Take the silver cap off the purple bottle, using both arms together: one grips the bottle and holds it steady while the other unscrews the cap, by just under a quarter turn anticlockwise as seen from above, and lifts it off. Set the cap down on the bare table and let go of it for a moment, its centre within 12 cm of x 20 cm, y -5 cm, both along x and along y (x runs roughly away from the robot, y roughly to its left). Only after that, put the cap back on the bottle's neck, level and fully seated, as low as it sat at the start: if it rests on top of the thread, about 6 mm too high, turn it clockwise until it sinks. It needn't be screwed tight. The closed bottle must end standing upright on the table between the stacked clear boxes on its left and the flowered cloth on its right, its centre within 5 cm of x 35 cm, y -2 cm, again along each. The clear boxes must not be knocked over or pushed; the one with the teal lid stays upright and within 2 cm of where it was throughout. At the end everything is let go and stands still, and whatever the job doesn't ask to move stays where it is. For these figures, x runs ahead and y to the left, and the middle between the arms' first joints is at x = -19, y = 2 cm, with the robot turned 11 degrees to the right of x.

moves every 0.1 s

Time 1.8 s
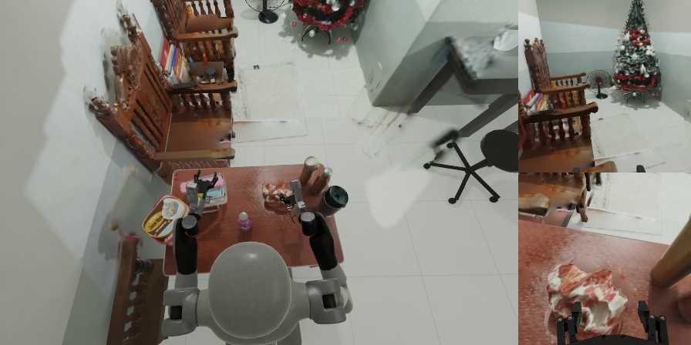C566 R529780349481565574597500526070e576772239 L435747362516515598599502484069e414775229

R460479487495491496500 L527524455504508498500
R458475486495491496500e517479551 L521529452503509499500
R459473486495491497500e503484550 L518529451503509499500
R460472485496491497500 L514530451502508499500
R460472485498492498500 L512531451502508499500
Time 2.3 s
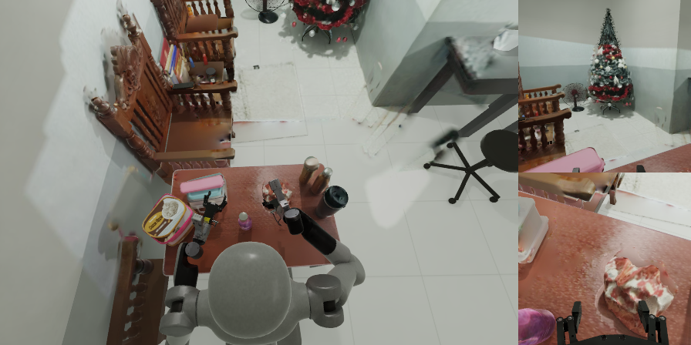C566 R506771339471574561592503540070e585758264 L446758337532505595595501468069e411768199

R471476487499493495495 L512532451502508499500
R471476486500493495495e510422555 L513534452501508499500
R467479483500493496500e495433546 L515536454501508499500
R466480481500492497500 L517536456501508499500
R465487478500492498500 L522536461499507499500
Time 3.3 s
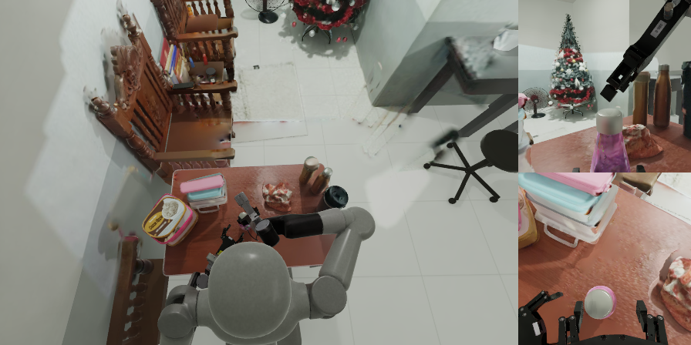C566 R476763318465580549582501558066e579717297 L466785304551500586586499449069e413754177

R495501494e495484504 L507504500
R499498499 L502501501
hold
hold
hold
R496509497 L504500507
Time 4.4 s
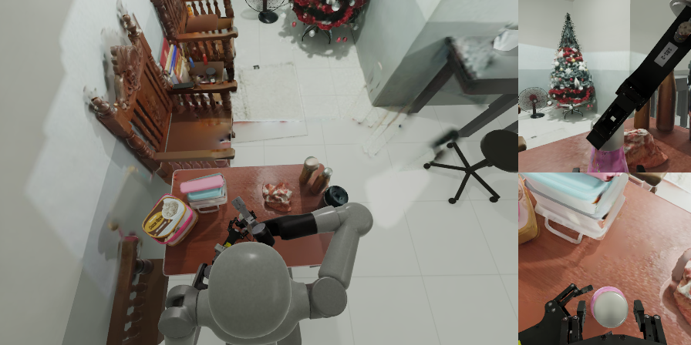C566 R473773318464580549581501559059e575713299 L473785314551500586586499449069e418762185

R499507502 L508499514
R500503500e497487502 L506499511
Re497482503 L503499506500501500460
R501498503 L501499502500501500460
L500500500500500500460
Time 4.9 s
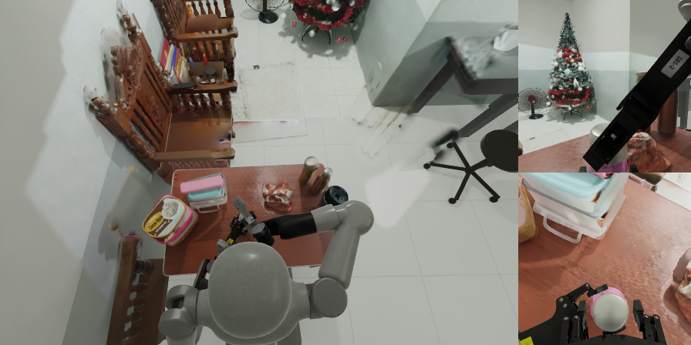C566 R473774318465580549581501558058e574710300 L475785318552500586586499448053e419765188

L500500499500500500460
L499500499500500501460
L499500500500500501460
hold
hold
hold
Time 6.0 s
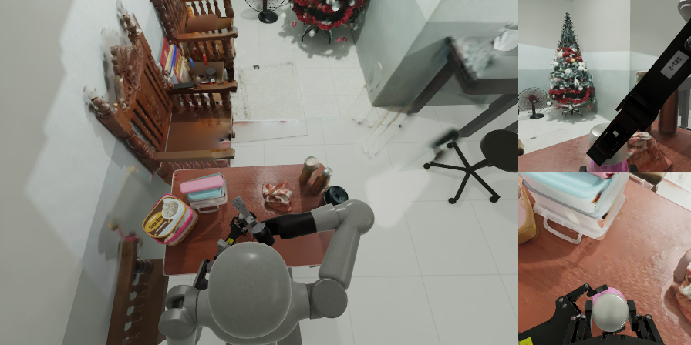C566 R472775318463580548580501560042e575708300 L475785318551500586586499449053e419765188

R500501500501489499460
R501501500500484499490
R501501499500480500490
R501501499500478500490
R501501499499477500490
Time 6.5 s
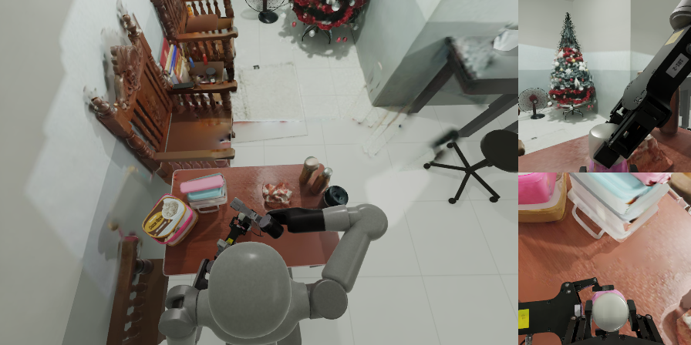C566 R472775318449579533554499584042e583704295 L475785318551500586586500449053e419765188

R501501499499477500490
R501501499499478500490e510504493
R501501499499478499490e506503496
R500501498499477500490
R500501498499477500490
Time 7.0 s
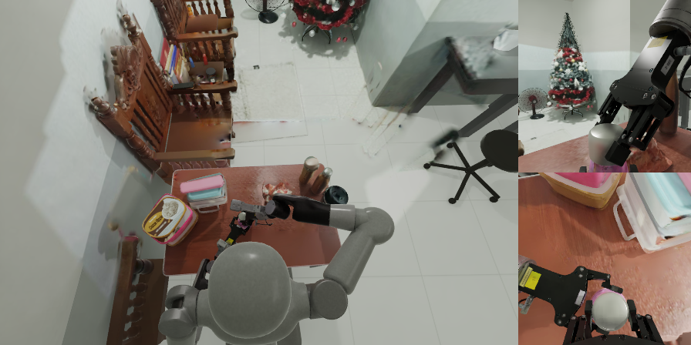C566 R472775317440580508513500599042e587703293 L475785318551500586586500449053e419765188

R500501498500477500490
R500501498500477500490
R500501498499477499490
R499501498500479499490
R499501498500481500490e485501509
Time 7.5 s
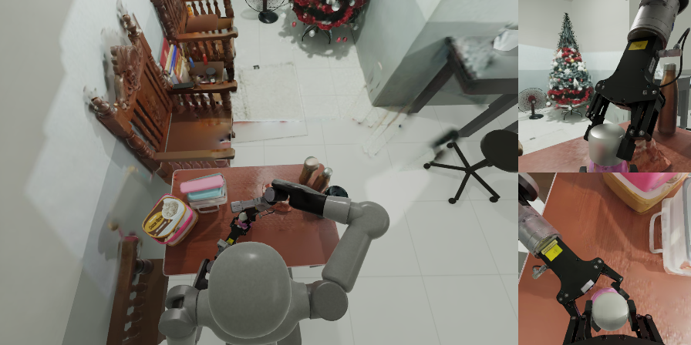C566 R472775316442580483472500596042e581699296 L475785318552500586586500448053e419765188

R499501498500484500490e487504507
R498501498499488500490
R498497498500493500490
R498494499
R498486498
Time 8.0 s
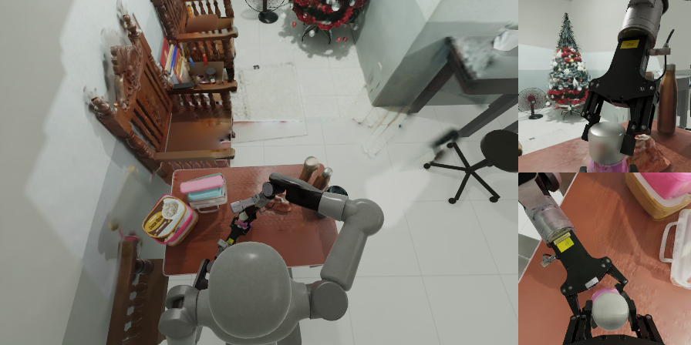C566 R472773316446580475458500591042e577698298 L476785318552500586586499448053e419765188

R498479498
R498475498
R498475499
R499482499
R499488501
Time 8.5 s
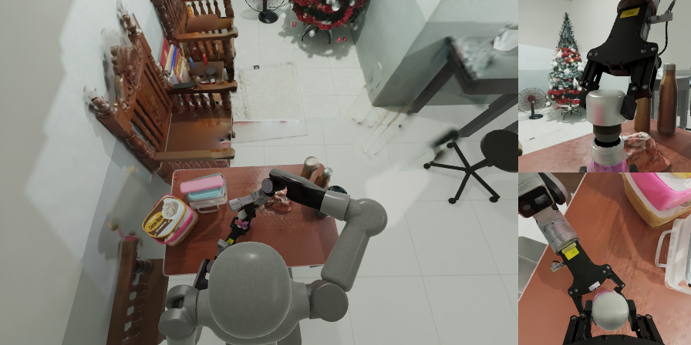C566 R472764315446580475458500591042e578694297 L475785318552500586586499448053e419765188

R499494500
R499497500e502504500
Re502505500
hold
hold
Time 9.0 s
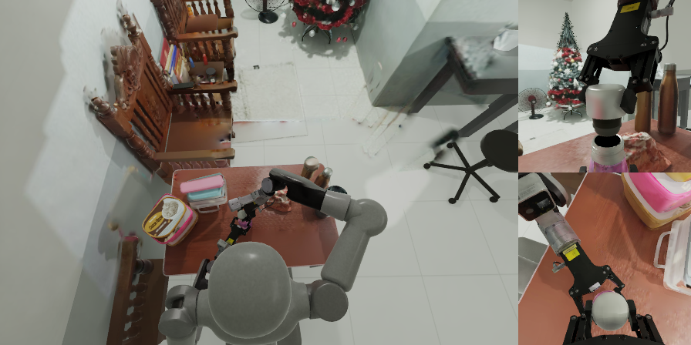C566 R472762315445580475458500591042e578695297 L475785318552500586586499448053e419765188

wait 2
R516500497
R531500494
R547506493
R555513491
R547533493
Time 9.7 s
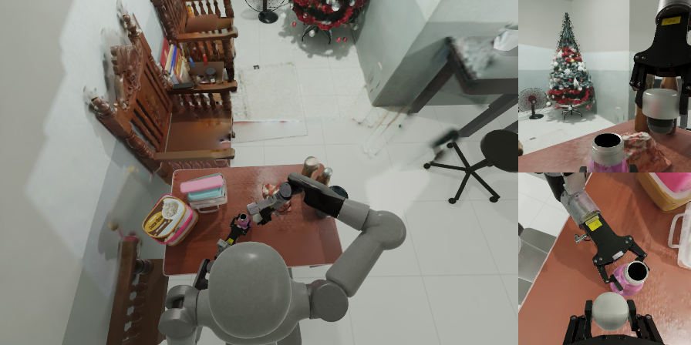C566 R491767311446580475457499590042e592698288 L475785318552500586586500448053e419765188

R535549494
R519562494e508531496
R506566496e498534504
R500563497
R500560496
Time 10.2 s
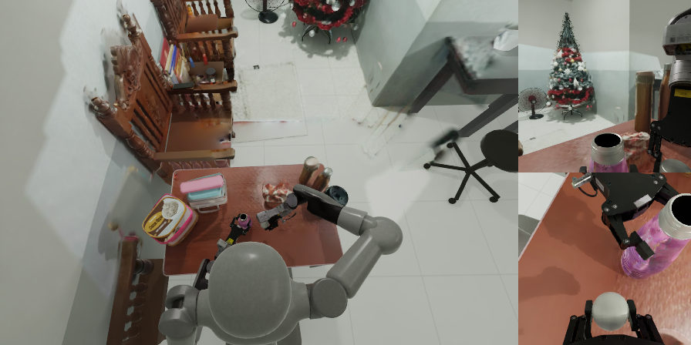C566 R498797311445580476458498591042e595710286 L475785318552500586586500448053e419765188

R501552497
R501545497
R500534499
R500527498e494518502
R500518499e497514500
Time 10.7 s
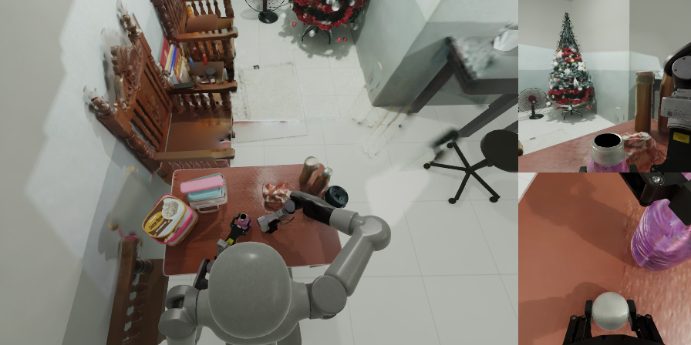C566 R498814310446580475457499591042e591719289 L475785318552500586586500448053e419765188

R499512499
R499506501500500500529
R499502502500501500529
R499501501500501500524
R500500501500500500507
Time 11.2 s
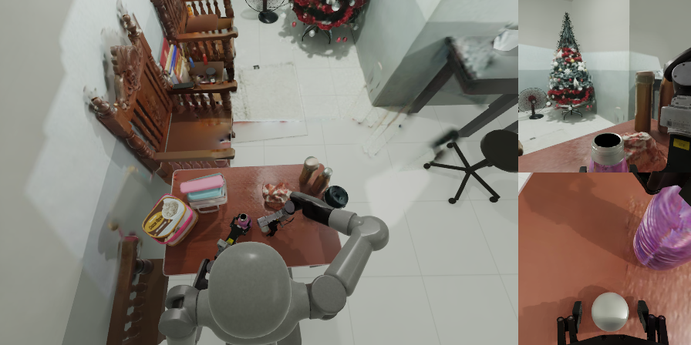C566 R498817310446580475458500591069e590721289 L475785318552500586586500448053e419765188

hold
hold
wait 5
R500500500500500500460
R500500500500500500460
R500500500500500500460
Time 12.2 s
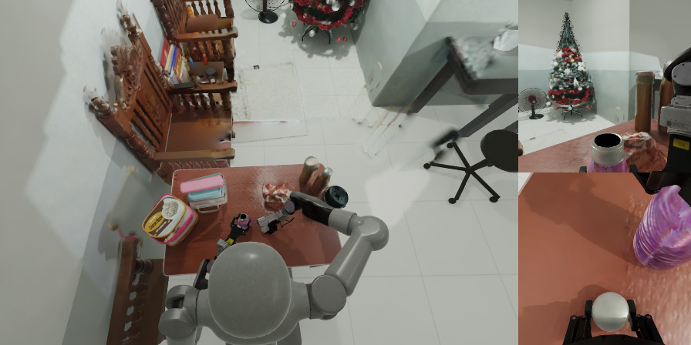C566 R498817310446580474458500591042e590721289 L475785318552500586586500448053e419765188

R500500501500500500460
R500500501500500500460
R500500500500500500460
R500489499
R500478499
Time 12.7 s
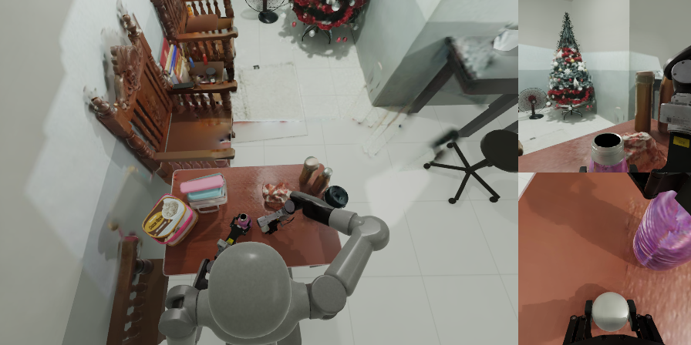C566 R498815309446580474458501591042e591719289 L475785318552500586586500448053e419765188

R499462501
R499452502
R499443503
R500438502e515483487
R499436503e513485488
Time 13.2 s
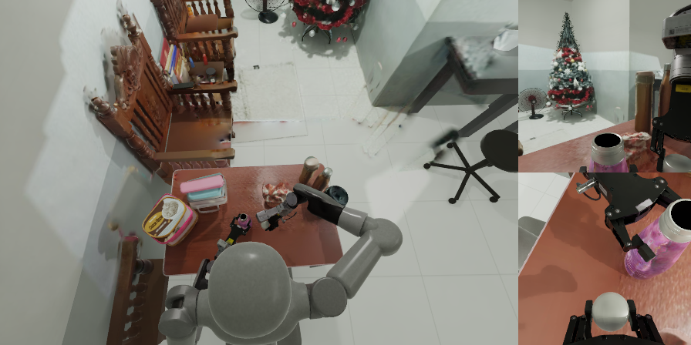C566 R498788309446580473458502591042e596711285 L475785318552500586586500448053e419765188

R497437502
R485441504
R474445507
R461463508
R454480510
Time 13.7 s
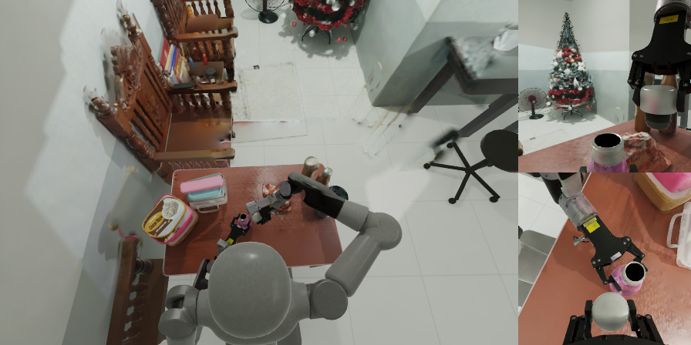C566 R486764312446580474458501591042e591703289 L475785318552500586586500448053e419765188

R457493507
R464498506
R475501504
R483502502
R492501502
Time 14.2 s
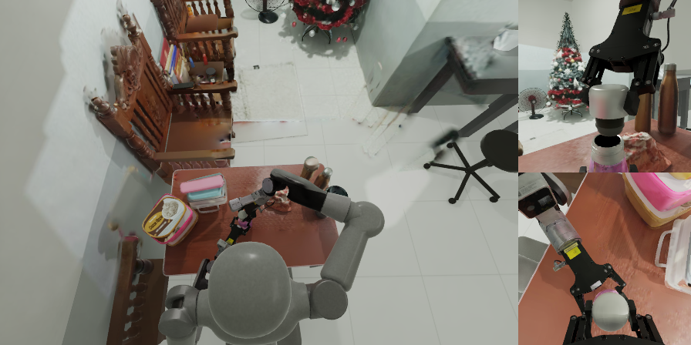C566 R472763315446580474457500591042e580703297 L475785318552500586586500448053e419765188

R497500500
hold
hold
R500507500
R500513500
R501518500
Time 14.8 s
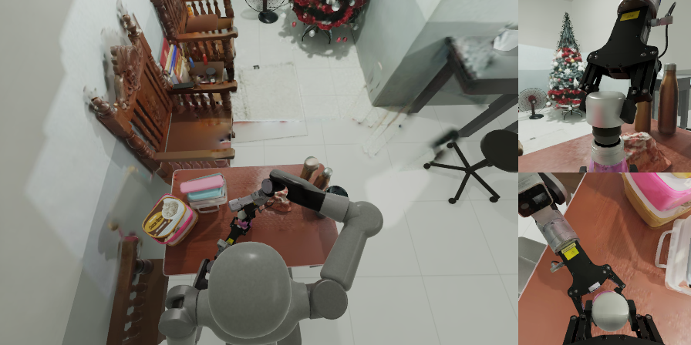C566 R471766315445580475458500591042e579704298 L475785318552500586586500448053e419765188

R501520500
R501518500
R501515499
R500514497
R500512497
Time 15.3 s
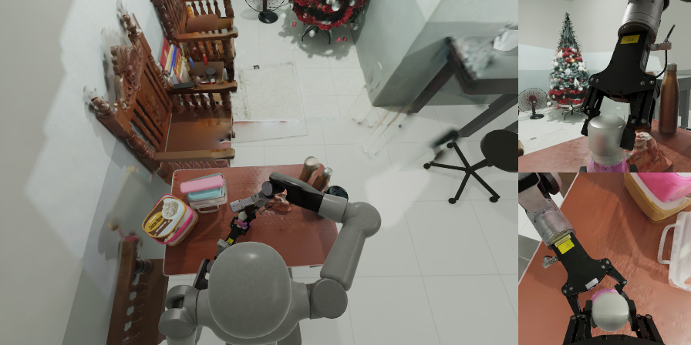C566 R472773316445580475458500591042e579707298 L475785318551500586586500449053e419765188

R500510497
R500508497
R500505498499504500490
R500503498499508500490
R500502498500512500490
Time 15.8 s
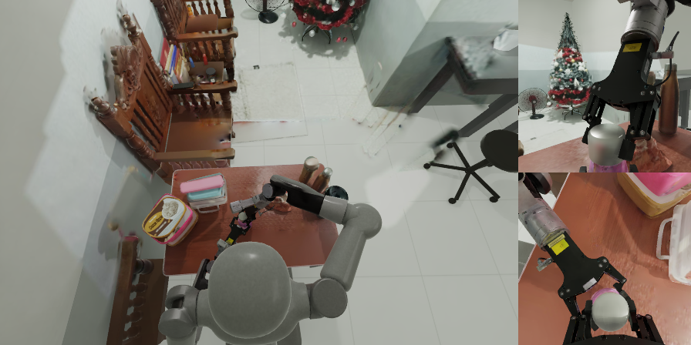C566 R472775316444580478464500593042e580708297 L475785318551500586586500449053e419765188

R500502498500515500490
R500501497500515501490
R500500498500513501490e511514492
R500500498500509500490
R500500497499507500490
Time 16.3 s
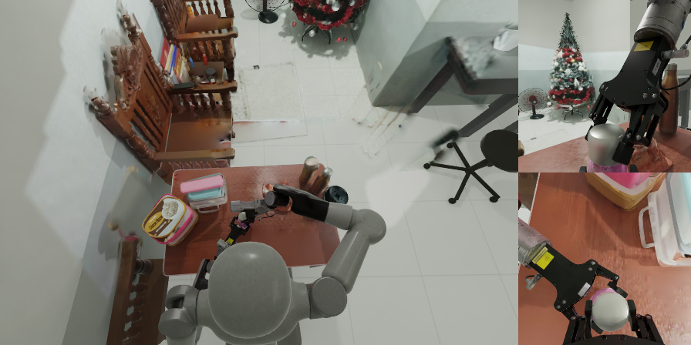C566 R471775317440580494490500599042e586713293 L475785318551500586586500449053e419765188

R500500497500504500490
R500501498
R500500498
R500500498
R500500498
R500500498
R500500498
R499500498
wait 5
R500500499499499500529
R500500499499499500529
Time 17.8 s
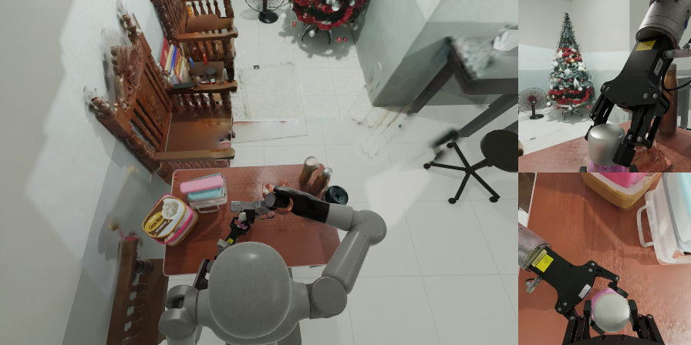C566 R471775316440580494491500600054e587714293 L475785318552500586586500448053e419765188

R500500500500500500524
R502501503501501500507
R508490504
R515480505
R525468509501503500500
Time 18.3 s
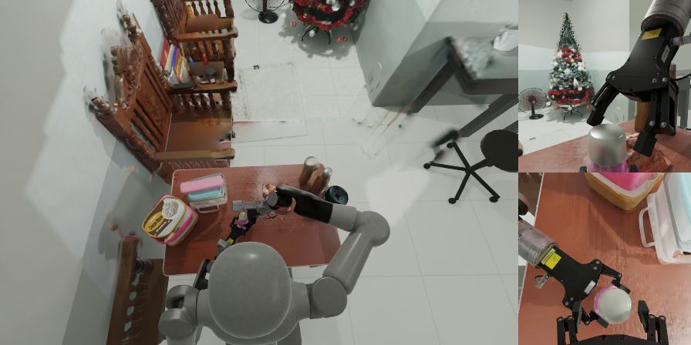C566 R473771315440580494491501600069e588712292 L475785318552500586586500448053e419765188

R532462511501504500500
R536464516502507500500 L499490500
R538468517502510499500 L499480501
R535476515501510499500 L499476520502498499490
R530481515501509500500 L499476539502497499490
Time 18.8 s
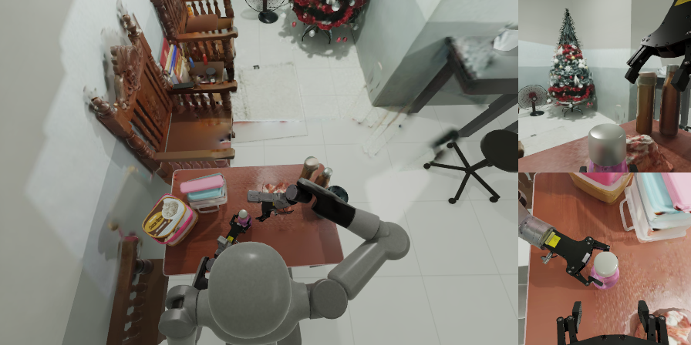C566 R491755320440580501503501600069e600705281 L475781322551503586586499449053e420766191

R523487512501507500500 L500481556503495499490
R517490509501505500500 L500486564503494499490
R509494505 L501489565503493499490
R504497504 L501488563503492499490e506516557
R502499503 L501491554502494499490e499510552
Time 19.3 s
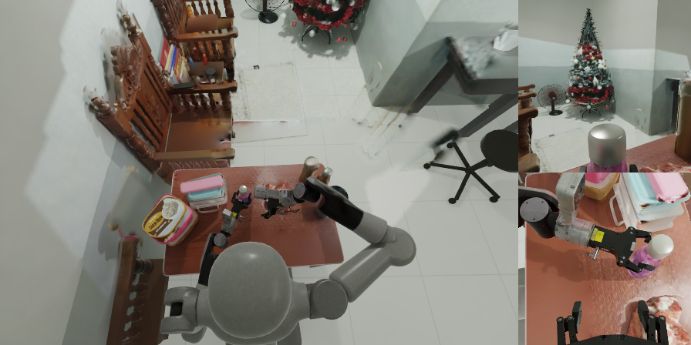C566 R496752322440580505508501600069e603704277 L475780352540502592592498460053e427776215

R502499503 L502493546503496501490
R502499503 L500504529502496500490
R502499502 L502510515502498499490
R502500502 L501512506e487500511
L500506503e483499510
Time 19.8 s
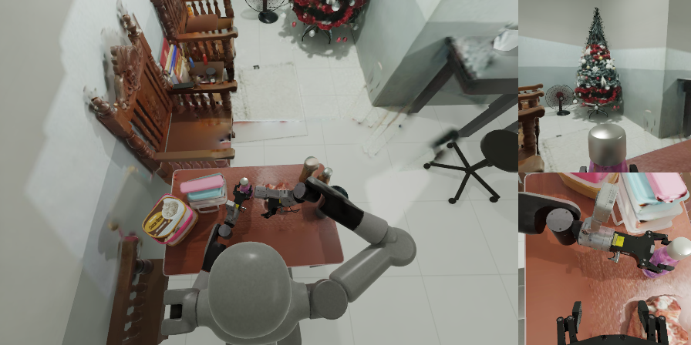C566 R497752322440580505509500600069e603704276 L476785363536501593593498464053e427778226

hold
hold
hold
hold
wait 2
L499500500500500500514
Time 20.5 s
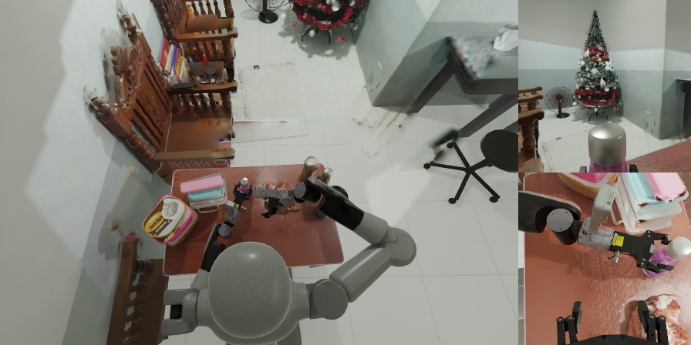C566 R497752323440580505509500600069e604704276 L476785363536500593593499464053e424777227

L500500500500500500509
L500500500500500500506
L500498500e491499504
L498497494e487498498
L496497488
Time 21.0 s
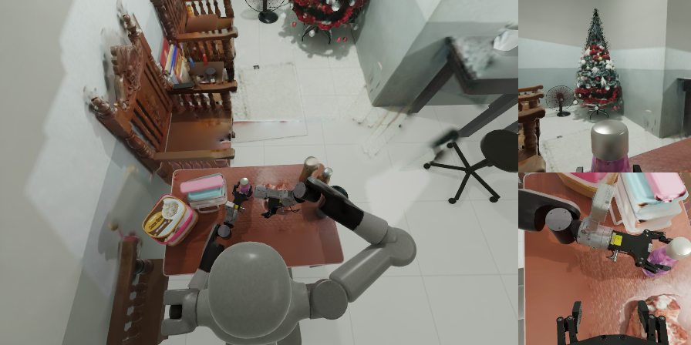C566 R497752323440580505509500600069e604704276 L475786361536501593593499464061e421777226

L493497476
L489497467
L488498467501500500508
L489499471501500500508
L493498481500500500506
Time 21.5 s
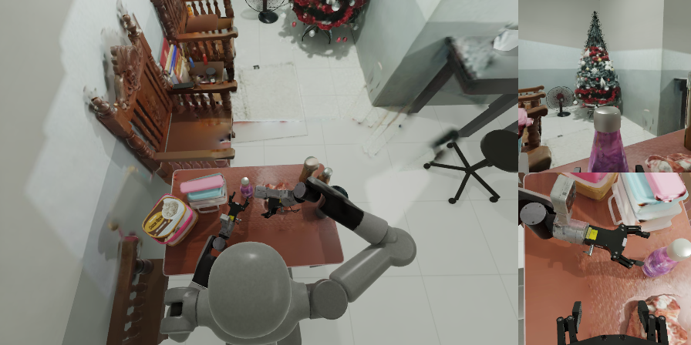C566 R497752323440580505509500600069e604704276 L470786347536501593593499464067e415775214

L496498489
L499496496
L500497499
L500496500
L500496500
L500496500
L500496501
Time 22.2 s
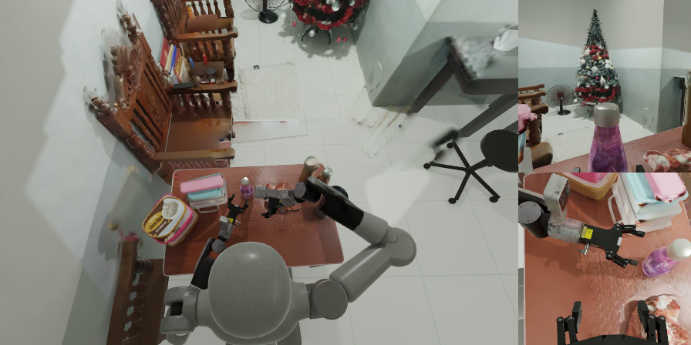C566 R497752323440580505509500600069e604704276 L469786345536501593593499464068e414774212

L500496501
L500497500
L500497500
L500497500
L500498500
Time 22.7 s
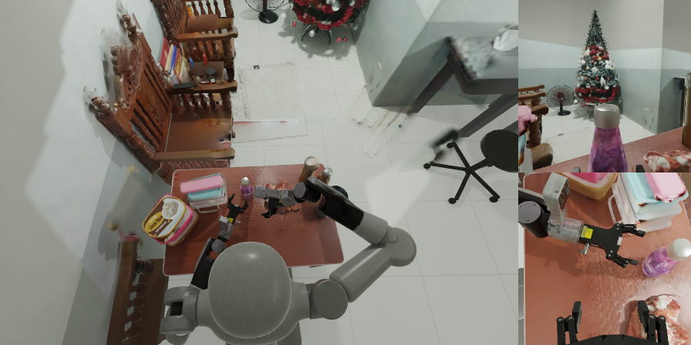C566 R497752323440580505509500600069e604704276 L469786345536501593593499464068e414774212

L500498501
hold
hold
hold
hold
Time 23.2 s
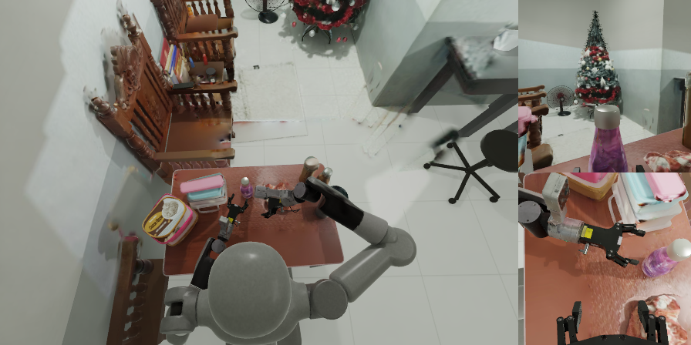C566 R497752323440580505509500600069e604704276 L469785345536501593593499464068e414774212

hold
hold
hold
hold
hold
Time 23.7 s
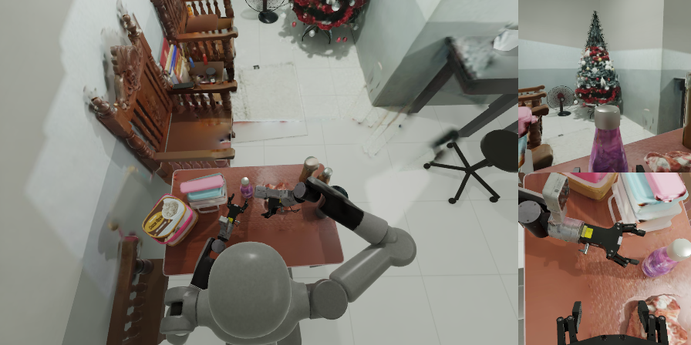C566 R497752323440580505509500600069e604704276 L469785346536501593593500464068e414774212

done
